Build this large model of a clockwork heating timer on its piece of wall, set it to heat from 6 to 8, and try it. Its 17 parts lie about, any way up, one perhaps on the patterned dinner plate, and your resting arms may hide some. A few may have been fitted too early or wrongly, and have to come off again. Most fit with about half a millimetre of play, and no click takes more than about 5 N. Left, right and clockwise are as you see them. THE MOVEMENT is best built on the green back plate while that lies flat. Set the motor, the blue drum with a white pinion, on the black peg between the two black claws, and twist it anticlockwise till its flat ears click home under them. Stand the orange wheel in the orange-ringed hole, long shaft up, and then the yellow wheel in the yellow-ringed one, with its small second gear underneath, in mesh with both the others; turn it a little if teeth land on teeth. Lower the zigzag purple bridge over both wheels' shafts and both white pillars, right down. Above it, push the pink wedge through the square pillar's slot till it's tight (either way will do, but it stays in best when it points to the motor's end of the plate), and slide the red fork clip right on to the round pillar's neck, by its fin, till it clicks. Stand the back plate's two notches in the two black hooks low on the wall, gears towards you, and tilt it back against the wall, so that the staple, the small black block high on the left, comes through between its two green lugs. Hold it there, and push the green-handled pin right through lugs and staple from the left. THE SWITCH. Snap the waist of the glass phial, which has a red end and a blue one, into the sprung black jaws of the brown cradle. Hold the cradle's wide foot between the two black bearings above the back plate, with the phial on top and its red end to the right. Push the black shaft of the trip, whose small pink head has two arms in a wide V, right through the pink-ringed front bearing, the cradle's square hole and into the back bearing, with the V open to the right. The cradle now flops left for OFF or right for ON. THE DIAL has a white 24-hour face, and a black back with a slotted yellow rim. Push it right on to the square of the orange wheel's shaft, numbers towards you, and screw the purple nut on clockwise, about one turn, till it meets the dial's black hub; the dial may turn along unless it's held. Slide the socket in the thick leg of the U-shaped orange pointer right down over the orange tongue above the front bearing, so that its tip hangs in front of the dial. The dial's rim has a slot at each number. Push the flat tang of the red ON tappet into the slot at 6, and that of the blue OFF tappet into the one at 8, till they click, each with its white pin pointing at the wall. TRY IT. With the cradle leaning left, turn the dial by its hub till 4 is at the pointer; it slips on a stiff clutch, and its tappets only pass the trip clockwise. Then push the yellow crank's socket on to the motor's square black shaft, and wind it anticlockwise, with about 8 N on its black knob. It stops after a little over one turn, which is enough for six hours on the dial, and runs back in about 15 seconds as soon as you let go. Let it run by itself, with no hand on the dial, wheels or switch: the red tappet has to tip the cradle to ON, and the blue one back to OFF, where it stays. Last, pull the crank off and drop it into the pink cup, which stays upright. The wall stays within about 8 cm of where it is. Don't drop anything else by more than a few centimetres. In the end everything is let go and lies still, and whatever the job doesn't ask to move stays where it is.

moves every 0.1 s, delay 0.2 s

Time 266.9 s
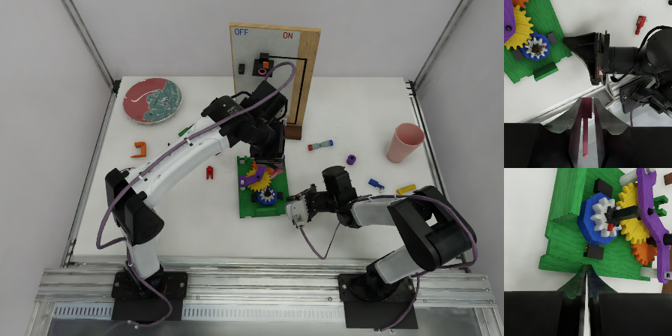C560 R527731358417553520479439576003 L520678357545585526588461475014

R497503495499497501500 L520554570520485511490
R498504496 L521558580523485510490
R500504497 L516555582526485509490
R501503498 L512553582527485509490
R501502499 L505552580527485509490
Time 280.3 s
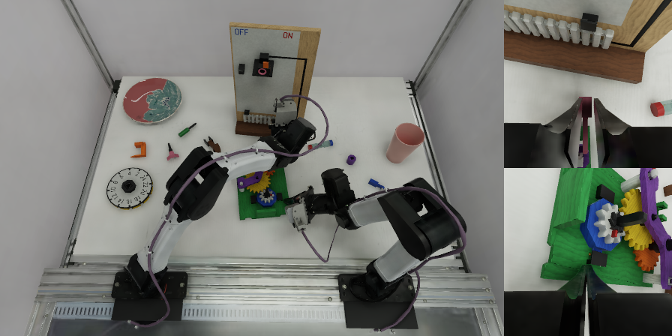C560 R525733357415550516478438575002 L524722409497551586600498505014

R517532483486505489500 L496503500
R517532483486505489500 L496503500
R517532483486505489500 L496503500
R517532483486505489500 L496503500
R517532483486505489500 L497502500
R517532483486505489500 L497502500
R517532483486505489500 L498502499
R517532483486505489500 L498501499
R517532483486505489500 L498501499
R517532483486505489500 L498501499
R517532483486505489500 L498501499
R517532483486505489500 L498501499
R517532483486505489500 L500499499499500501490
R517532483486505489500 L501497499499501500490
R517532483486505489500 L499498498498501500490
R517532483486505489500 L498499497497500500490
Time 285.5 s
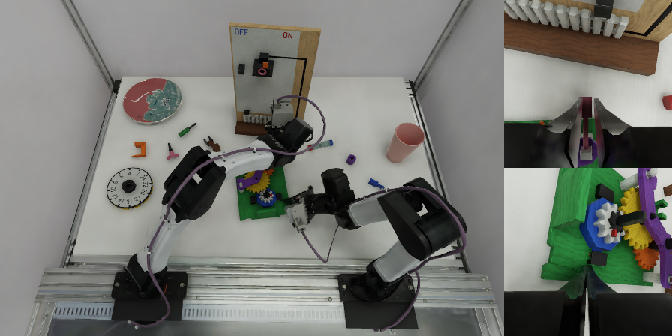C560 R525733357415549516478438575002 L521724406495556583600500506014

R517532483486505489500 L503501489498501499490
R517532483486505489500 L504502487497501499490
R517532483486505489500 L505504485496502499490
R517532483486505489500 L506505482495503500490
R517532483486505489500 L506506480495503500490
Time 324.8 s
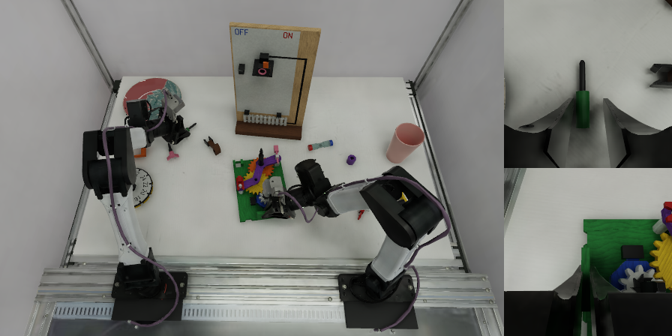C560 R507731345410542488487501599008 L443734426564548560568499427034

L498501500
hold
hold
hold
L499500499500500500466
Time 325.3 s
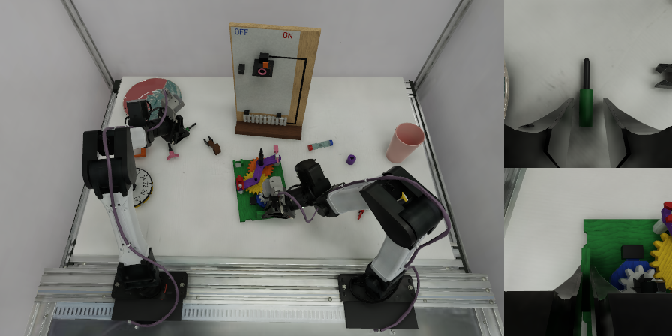C560 R507731345410542488487501599008 L442734427563549561570499429034

L500500499500500500466
L500500499500500500478
L501500499500500500486
L500500499500500500486
L500500499500500500486
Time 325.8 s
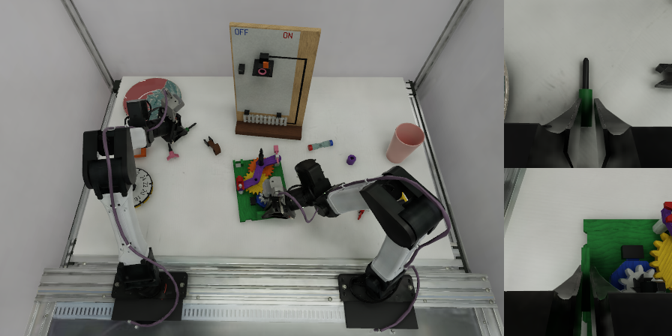C560 R507731345410542488487500599008 L442734427562549561570499429015

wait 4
R500491500 L501487499
R500482500500499500492 L501475499501501500490
R494476504505499500492 L506459502510506503490
R486470508510497501492 L512442506519512506490
R467466519522496505492 L520426511531518510490
R449463529533495508492 L528418511539524512490
R440459534541495512492 L536417507544527514490
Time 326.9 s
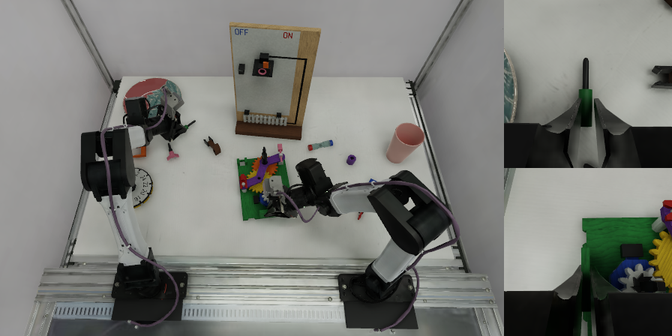C560 R509730347413550494491497600008 L442727428563546563567509426015

R436455538545496515492 L539418504547528515490
R449463543543497516492 L539421500549527515490
R460468545541498517492 L540422499550527515490
R479479548538498516492 L541425499551526515490
R492486547536497515492 L542426499552525516490
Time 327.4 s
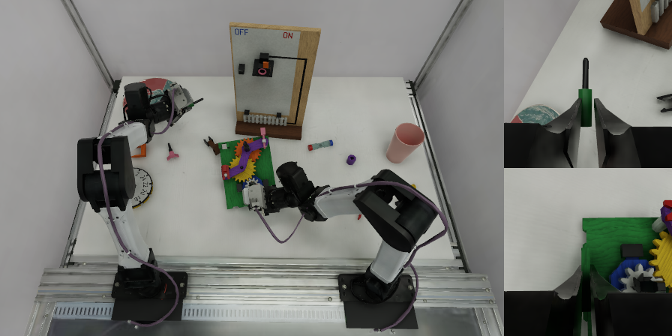C560 R496729354414549509489464592008 L452705431573528562543551426015

R501486548536497514492 L543427496553524516490
R509487551536498512492 L544425494555523515490
R506479556537499510492 L543422490557522514490
R502473560539500508492 L543420488559521513490
R498465563540501507492 L532438488545516510490
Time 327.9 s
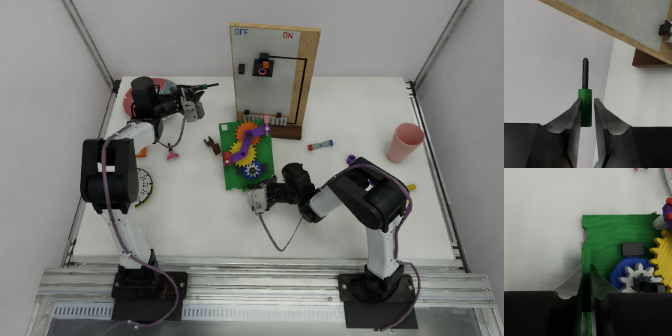C560 R497732370410537524493434575008 L465687432585511551514589457015

R496457569542502506492 L521457491530510506490
R498450569544503506492 L511476494516506503490
R499443568546503505492 L506485496509503502490
R501438564548502505492 L505488497505503501490
R502435561549502504492 L505490498504502501490
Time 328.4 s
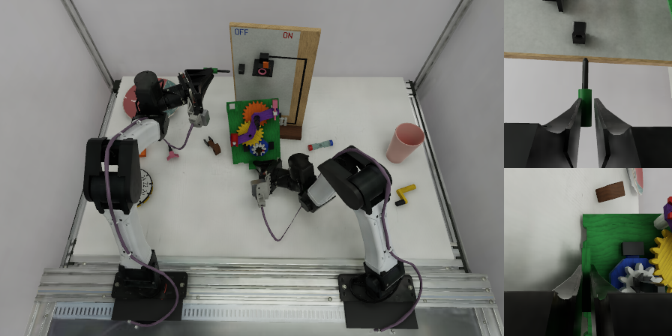C560 R503732395414527544495411545008 L473671430592499540502600496015

R503439552545501504492 L504491499503502501490
R503444545540500504492 L503494499
R499452534532498505492 L503497499
R496458529526496505492 L502501499
R493461517520494506492
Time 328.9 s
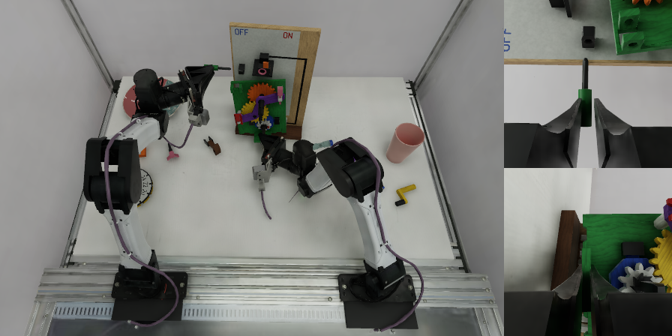C560 R507725413418513556492401512008 L474669430592498538501600501015

R491463509516494506492
R491464502514493507492
R489464500513493507492
R489464500512493507492
R489465500512493507492 L499498500
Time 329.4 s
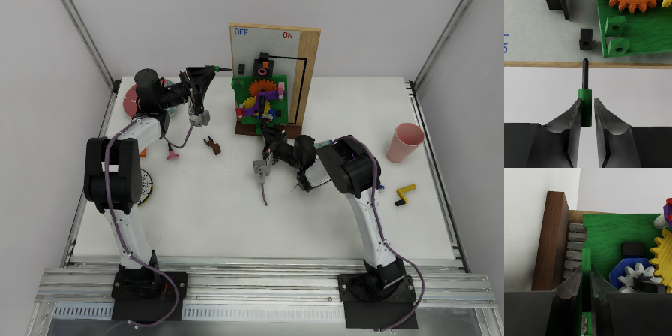C560 R508724419420509559490400503008 L475670430593499538501600499015

R490467499511493507492 L499498500
R492473498509494506492 L499498500
R494474498509495505492 L499498500
R497481498506497504492 L499498500
R501493498 L499498500
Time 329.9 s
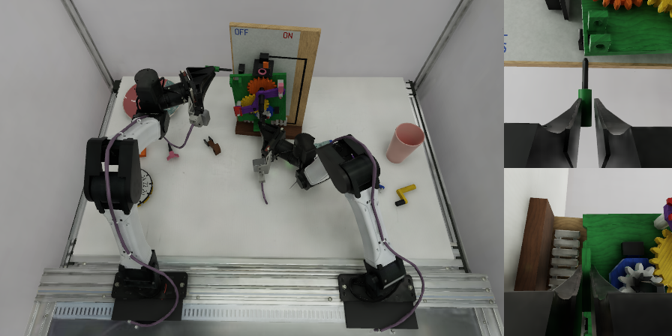C560 R505717420416500554495400493008 L475670430593499538501600499015

R502497500 L499498500
R502497500 L499498500
R503497500 L499498500
R503497501 L500498500
R503497501 L499498500
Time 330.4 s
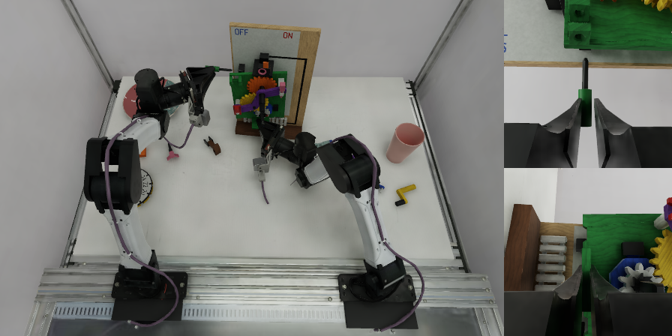C560 R505716419415499552497400493008 L475670430593499538501600499015

R502497500 L499498500
R502497500 L500498500
R502497500
R502497500
R502497500
R501498500
R501498501
R501498501
R501498501
R501498504502505501492
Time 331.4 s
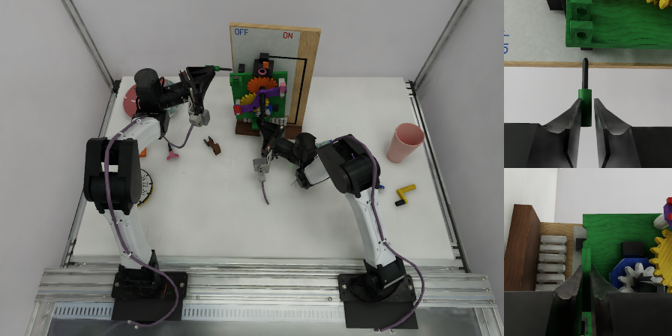C560 R505716419415499553497400493008 L475669430593499538501600499015

R502498506504508501492
R502498509505512502492
R502498510506514503492
R502497509506512503492
R499497506505507502492
R496497503504503502492
R495498502504502501492
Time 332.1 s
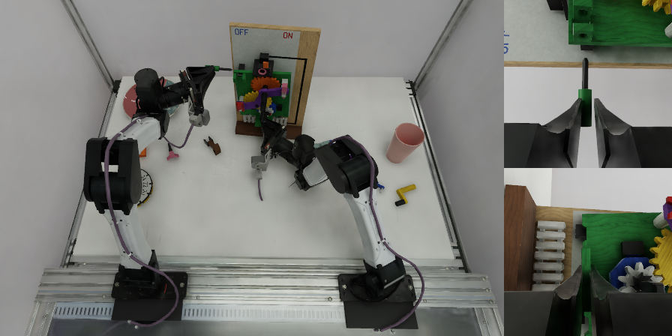C560 R508716421422497562496401491008 L475669430593499538501600499015

R495497502504502501492
R495498502503502501492
R496497502503502501492
R497497502
R498498502
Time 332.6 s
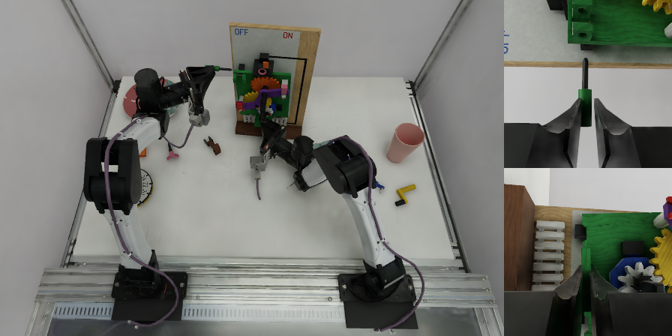C560 R507716422423495563497401489008 L475669430593499538501600499015

R499498502
R500498501
R501498500
R501498499
R501498499
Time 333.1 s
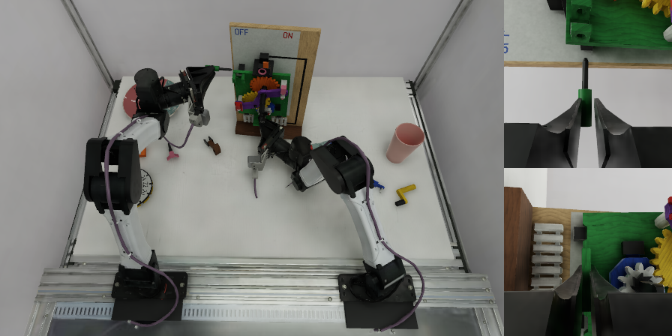C560 R506716422423494564497401488008 L475669430593499538501600499015

R501498502
R501498504
R501499506
R500499508
R499499509
R500499509
R500500508
R501500506
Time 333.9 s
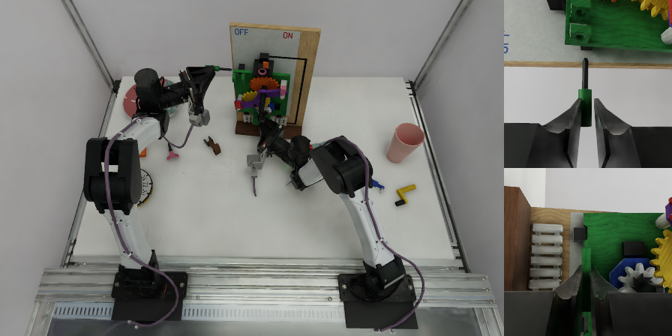C560 R505716424424493564497401486008 L475669430593499538501600499015

R501500505
R501500504
R501500504
R501500504
R501500503
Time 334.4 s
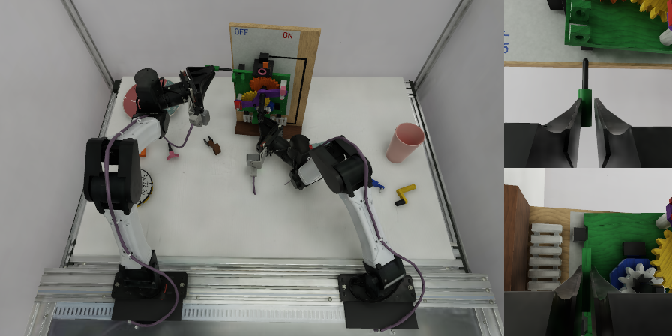C560 R506716424424493564497401486008 L475669430593499538501600499015

R501500503
R501500502
R500502502
R500505501
R500508501
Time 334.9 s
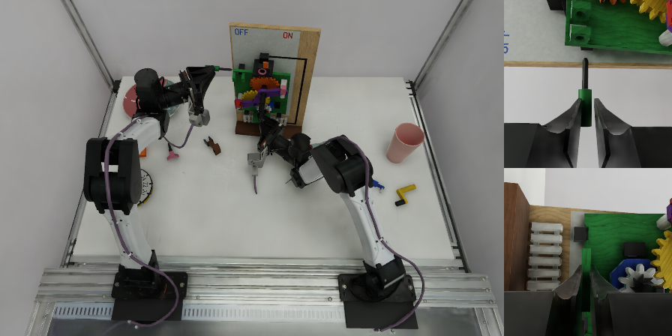C560 R506716425423494563496401486008 L475669430593499538501600499015

R500511500
R500514500
R501516500
R501516500
R502516500
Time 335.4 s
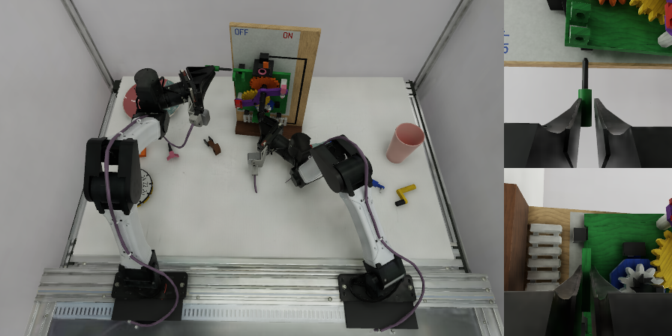C560 R505716425422493562497401485008 L475669430593499538501600499015

R502516500497501499492
R502516500496501499492
R502516500496501499492
R502516499496501499492
R502515500496501499492
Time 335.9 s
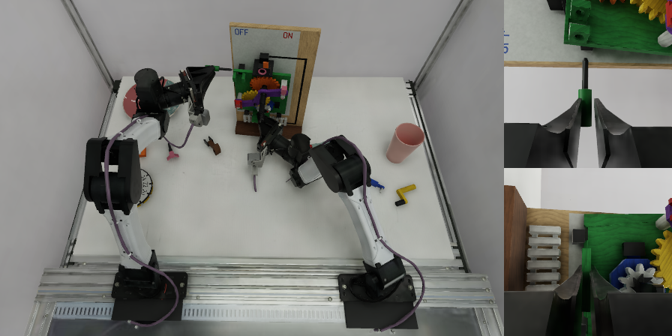C560 R505716426422491562499401483008 L475669430593499538501600499015

R502515499496501499492
R502514500496501498492
R502513500496501498492
R501512500496501498492
R501512500496501498492
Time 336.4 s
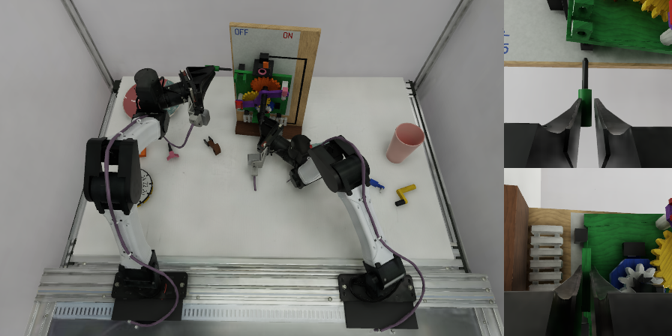C560 R505716425422490562499401483008 L475669430593499538501600499015

R501511500496501498492
R504509502496502498492
R507507504495503498492
R509504506495504498492
R511502508495505498492
R514500510494506498492
R516498512494507498492
R516498512494507498492
R515497512495507498492
R515500511495506498492
R514503511495506498492
R513504510495506498492
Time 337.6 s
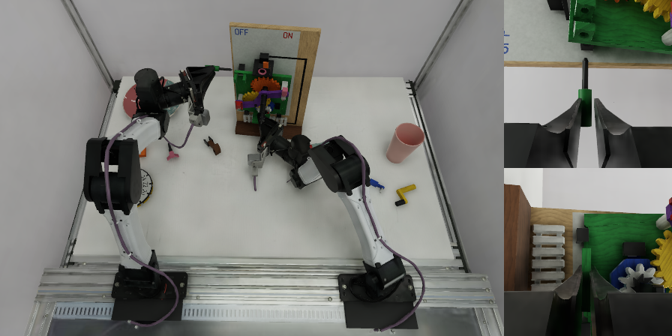C560 R505717425422491562499401484008 L475669430593499538501600499015

R513507510495505498492
R512510509495505498492
R511511509495505498492
R511511509495505498492
R512510509495505498492
R512510509495505498492
R512511509495505498492
R512511509495505498492
R511510509495505498492
R511510509495505498492
R511510509495505498492
R510512507495504498492
R508513504495503498492
R508513504495503498492
R506515502494502497492
R504516499494501497492
R504516499494501497492
R504516499494501497492
R504516499494501497492
R504516499494501497492
R503515499495501498492
R501510500496500499492
R500509500496500499492
R500509499496500499492
R501509500496500499492
R501509500494500499492
R500508500492500499492
R501507500490500500492
R500507500489501500492
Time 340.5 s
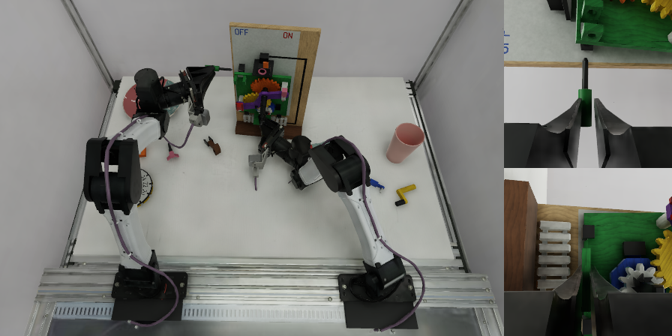C560 R506718425423493563497401485008 L475669430593499538501600499015

R500507500489501500492
R500506501489501500492
R500506501489501500492
R500506501489501501492
R500505501489501501492
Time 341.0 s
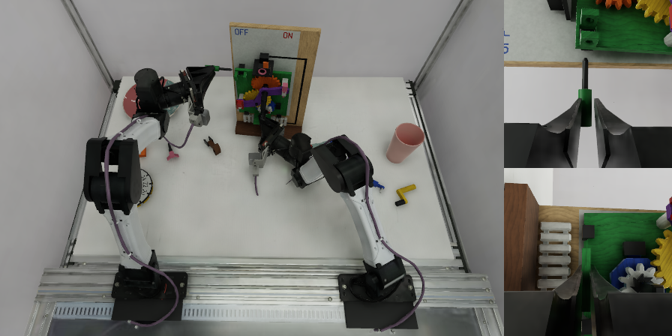C560 R506718425423497563498400493008 L475669430593499538501600499015

R500505501488501501492
R500505501490501500492
R500506501491502500492
R500506501494502500492
R500506501495502500492
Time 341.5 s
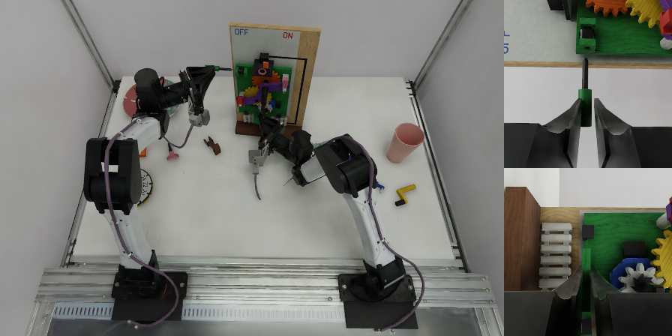C560 R506718425423501563499400500008 L475669430593499538501600499015

R501506501495502500492
R501506501495502500492
R500506501495502500492
R500506501495502500492
R501506501496501500492
R501506501497501499492
R501506501497501499492
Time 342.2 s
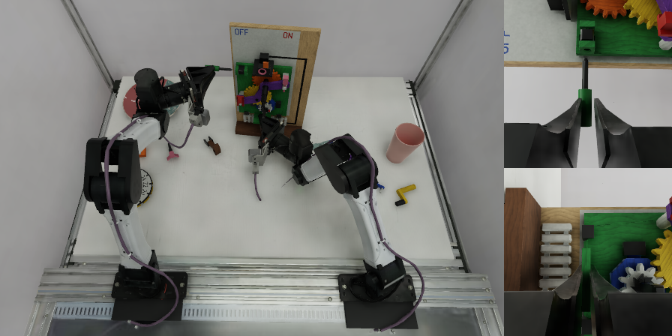C560 R506718425423502564499400502008 L475669430593499538501600499015

R501506501497501499492
R500506501497501499492 L503501500
R500506501497501499492 L505501500
R501506501497501499492 L506501500
R500506501497501499492 L506502500
R501506501497501499492 L504501501
R500506501497501499492 L502501501
R500506501497501499492 L501501502
R500506501497501499492 L501501502
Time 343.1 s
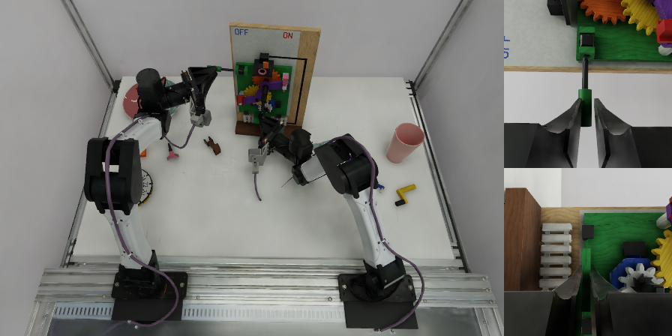C560 R506718425423502564499400502008 L476669429593499537501600499015

R500506501497501499492 L501501502
R501506501497501499492 L501501502
R500506501497501499492 L500501501
R501506501497501499492
R501506501497501500492
R501506501497501499492
R500506501497501499492
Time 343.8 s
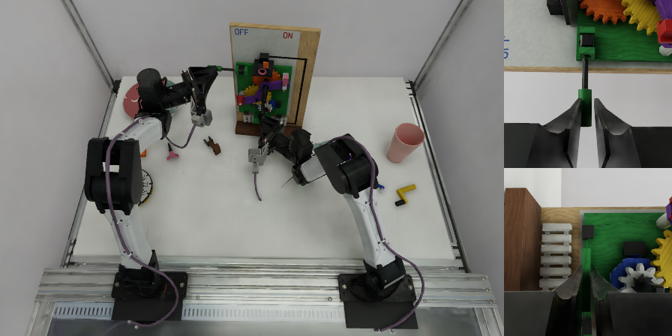C560 R506718425423502564499400502008 L476669430593499537501600500015

R501506501497501500492
R501506501497501500492 L500502501
R501506501497501499492 L500502501
R500506501497501499492 L500502501
R500506501497501500492 L500502501
R501505501 L500502501
R501505501 L500502501
R501506501497501499492 L500503501
R500506501497501499492 L500503501
R500506501497501500492 L500503501
R500505501 L500503501
R500505501 L500503501
R500506501497501500492
R501506501497501499492
R500506501497501499492
R501506501497501500492
R501505501 L500499499
R500505501
R500506501497501500492
R500506501497501500492
R501506501497501500492
R500506501497501499492
R501506501497501499492
R501506501497501500492
R501505501
R500505501
R500506501497501500492
R500506501497501500492
R500506501497501499492
R501506501497501499492
R501506501497501500492 L502499499
R500505501 L504499499
R501505501 L506499499
R500506501497501499492 L508499498
R500506501497501500492 L508499499
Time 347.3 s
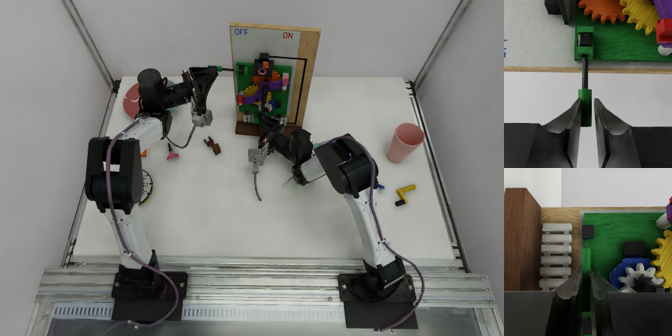C560 R506718425423502564499400502008 L477670430593499537501600500015

R500506501497501500492 L507499499499500500490
R501506501 L508499498
R501506501497501500492 L509499497
R500506501497501499492 L508499497499501500490
R500506501497501500492 L508499496
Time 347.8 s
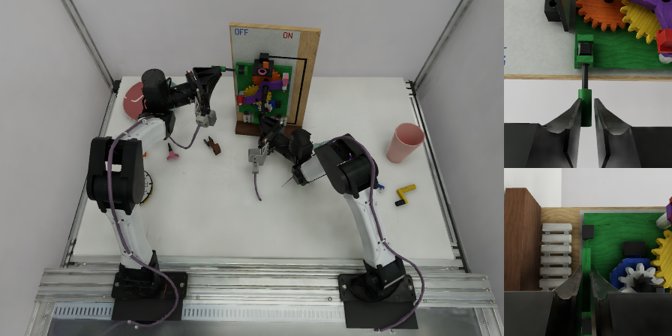C560 R506718425423502564499400502008 L480670429593499537501600500015

R500506501497501500492 L508499496499502500490
R501505501 L508499496
R501506501497501499492 L510499495
R501506501497501500492 L511499494499503500490
R501506501497501500492 L510499495499503500490
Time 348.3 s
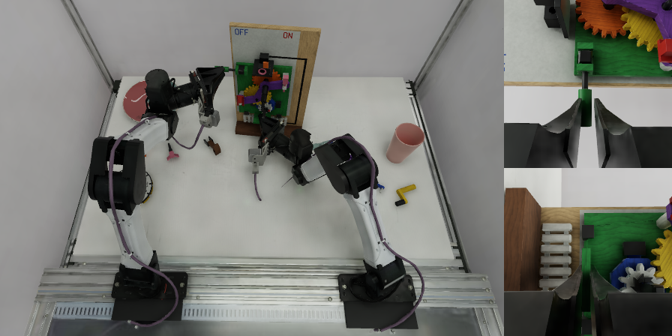C560 R506718425423502564499400502008 L482670429593499537501600500015

R500506501 L510499494499503500490
R500506501497501500492 L511499494499503500490
R500506501497501499492 L511499494499504500490
R501506501497501499492 L513499493499504500490
R500506501 L513500492499504500490
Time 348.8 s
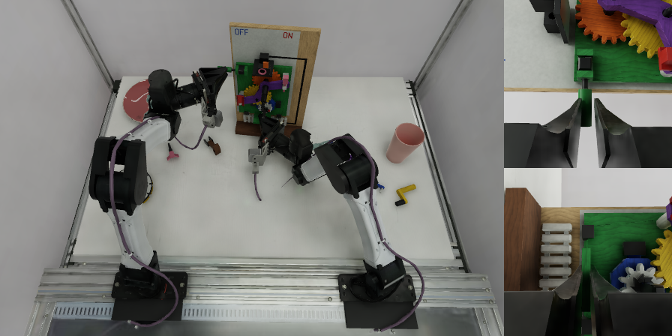C560 R506718425423502564499400502008 L484670429593499537501600500015

R500505501 L513499492499505500490
R500505501 L514499491499505500490
R501505501 L516499491499506500490
R501505501 L516500490499506500490
R501505501 L514500491499506501490
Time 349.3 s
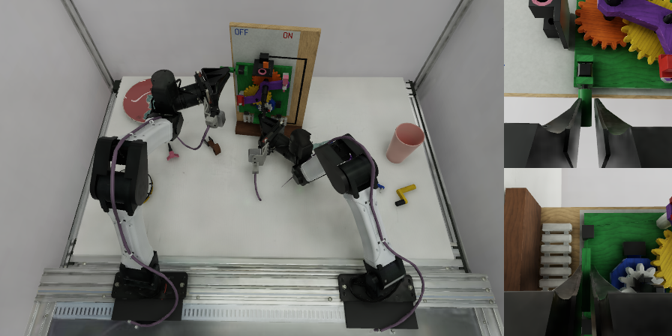C560 R506718425423502564499400502008 L485670429593499537501600500015

R500505501 L512499491499506501490
R500505501 L511499491499506501490
R501505501 L511500491499506500490
R500505501 L511500491498506500490
R500505501 L511500491498506500490
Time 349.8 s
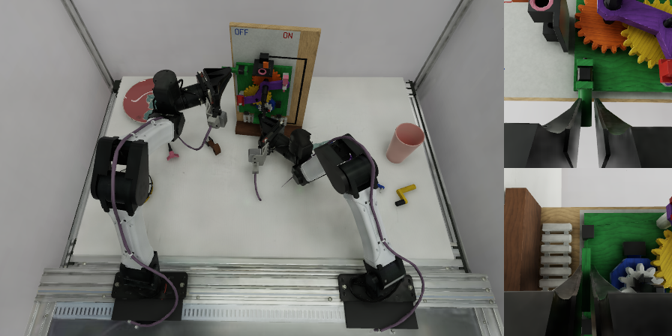C560 R506718425423502564499400502008 L486670428593499537501600500015

R500505501 L510500492498505500490
R501505501 L510500492498505500490
R501504501 L507500494499504500490
R500503500499501499492 L505500495499503500490
R501502500 L503500497499502499490
R501501500500501499492 L500500499500501499490
L500500500
R501502500500501499516 L500500499500501499514
R501502500500501499516 L500500499500501499514
R501502500500501499515 L500500499500501499513
R495495496503497499500 L496500502
R494494495503496500500 L492500506500497499500
R494495495503496500500 L491500506500496499500
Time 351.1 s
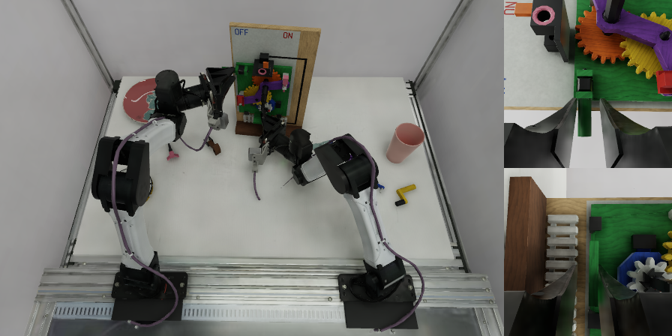C560 R508719427426505567499400505024 L489670427594499533501600500027

R494495495503496500500 L492500506500496499500
R494495496503496500500 L493501505500497500500
R494495496503496500500 L495502504
R494495496502496500500 L495503504
R495495496502497500500 L495502504
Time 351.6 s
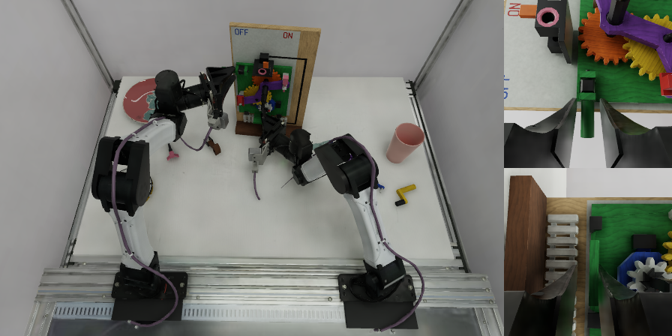C560 R508720427426505567498400505024 L489669427594498533502600500027

R495495497502497501500 L497503503
R495495497502497501500 L498502502
R495495498 L500503501
R497495499 L500502501
R498495500 L501502500
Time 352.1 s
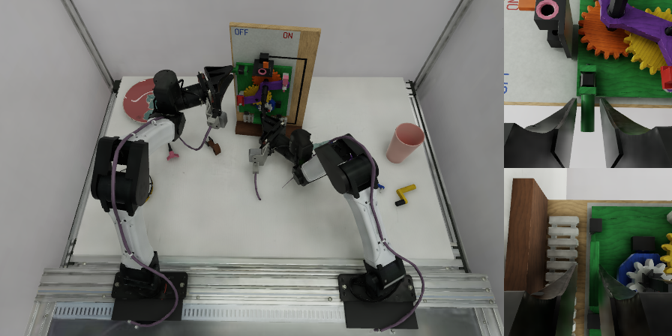C560 R508720426425505565497400504024 L488669427594498535502600500027

R499495501 L501503500
R500495501 L501502500
R501495502
R501495502
R501495502
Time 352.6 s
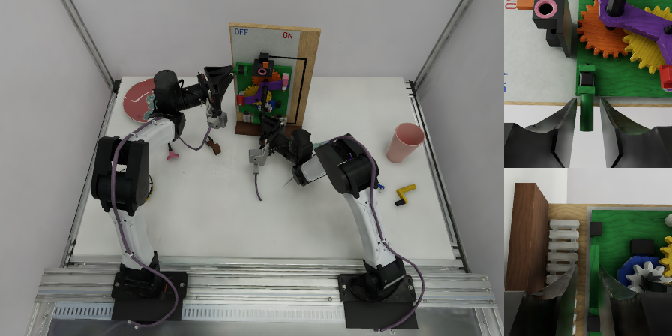C560 R507720425424505564497400504024 L488669427594499535502600500027

R500495502
R500496501
R500497501
R500498501
R501499501
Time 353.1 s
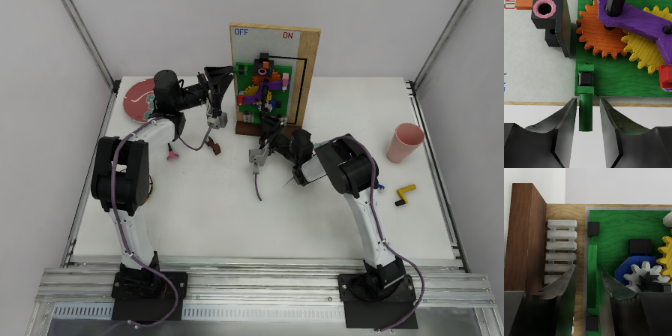C560 R507719425424504564498400503024 L488669427594499535501600500027

R501499501
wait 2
R510500492 L487501495
R521500483 L475501491
R527499475494501502500 L462499485492498498514
R530494474489502506500 L454493478485497497514
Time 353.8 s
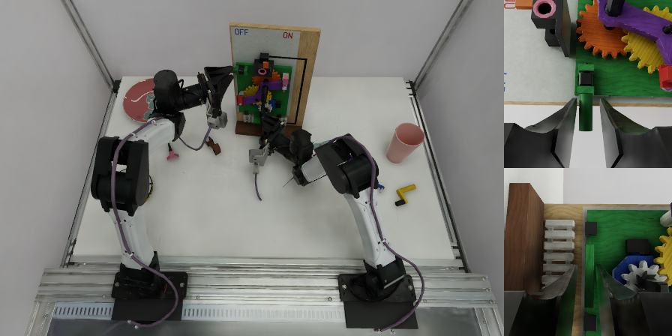C560 R508720424424504564498400503024 L486670428593499536501600499027

R525492476477504513500 L456489472471494493510
R518491475467505519500 L463486468461492490500
R512493473459508524500 L477499474453490487500
R510499472452510526500 L486517483446487485500
R508507475448513527500 L493537496440484484500
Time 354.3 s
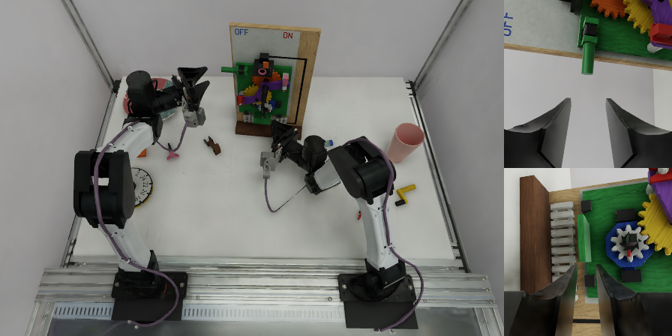C560 R517714415426507567510403521024 L470667423589503545508597477040

R504514477445514526500 L496544505438481484500
R498517480443515526500 L499542509439479484500
R494516482442516526500 L504546510439479484500
R492505484443518527500 L509552504439477484500
R492494482445521527500 L510552498439475486500
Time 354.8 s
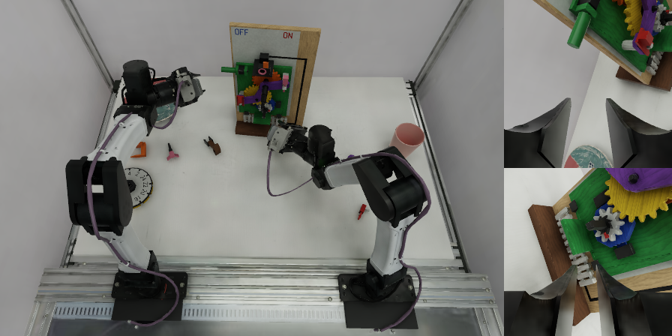C560 R520707409432518571545434560024 L466675424581521555532563429040

R495487475446523527500 L510548491442472487500
R497483469447524526500 L510541488445471489500
R500480463448526526500 L509538484448469491500
R503479459449527525500 L508536482449467492500
R507477453451529524500 L508535480451465494500
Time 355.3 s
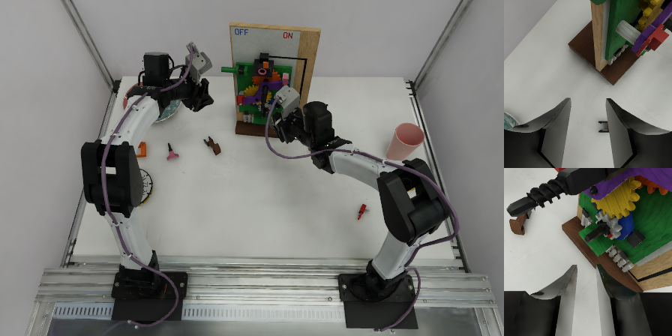C560 R517695405439534572575493566024 L469692426568549555561503421040

R509474450452531523500 L508532478453464496500
R514472446454533522500 L507530475455463499500
R517471444455534521500 L507527473457462501500
R515487457466525514500 L505525472460461503500
R511503471475516506500 L504523471462460505500
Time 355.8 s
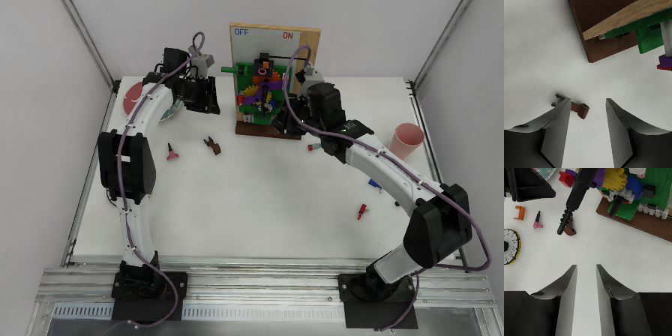C560 R519675390450551570583550524024 L471705421547577543588465467040

R507518484483509500500 L502522470465459508500
R503523491488504497500 L501520469467459510500
R501518494492502497500 L499518468470459513500
R499515497495501497500 L497516468472459515500
R499513498496500497500 L495517470476463517500
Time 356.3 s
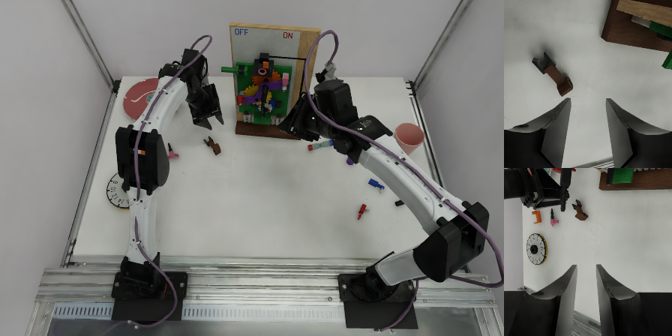C560 R522672383455559567581559503024 L472713414523594524593472523040

R498511499497499497500 L493519471480466517500
R499508500 L493528477485475514500
R500503501 L494535483490483510500
R500498501 L496528490494490506500
R500496501 L498520493496494504500
